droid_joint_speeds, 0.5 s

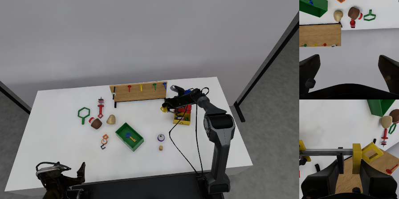R joints -5 123 -81 56 51 -35, 452 -156 155, 25 63 -74, -6 77 64, 35. L joints -4 -2 -27 -1 63 4, 110 295 303, 86 -8 -50, 9 100 1, 99. Camera -89 -33 1042, 56 -3 -83, -8 -100 -2

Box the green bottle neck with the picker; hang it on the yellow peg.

[0.68, -0.11, 0.33, 0.35, -1.58, 1.09, 0.68, 0.00, 0.00, 0.00, 0.00, 0.00, 0.00, 0.00]
